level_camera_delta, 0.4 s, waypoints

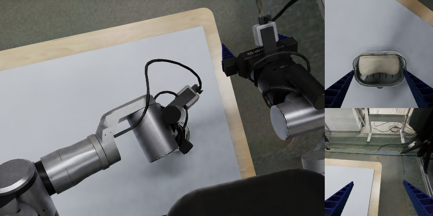R 193 898 327, -28 58 76, 94 2 34, 103. L 18 1044 147, 19 97 18, 70 0 -71, 102. Camera 1125, 0 98 18, 100 0 0

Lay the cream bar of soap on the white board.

L501523500500500500501
